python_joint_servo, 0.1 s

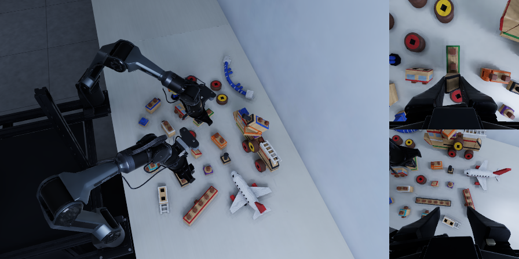R joints 27 75 -53 -2 49 5, 278 -184 199, 40 15 -91, 34 -94 0, 61. L joints -35 128 -96 13 60 -69, 396 78 68, 19 15 -97, 49 -87 -4, 31. Camera 180 -662 1129, 15 54 -83, 97 -26 0
right.servo_j([0.467, 1.302, -0.931, -0.038, 0.860, 0.079])
right.gripper.move(0.061)
left.servo_j([-0.619, 2.229, -1.671, 0.222, 1.052, -1.212])
left.gripper.move(0.031)

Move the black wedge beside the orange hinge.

right.gripper.move(0.060)
left.servo_j([-0.677, 2.005, -1.593, 0.054, 1.063, -0.691])
left.gripper.move(0.019)
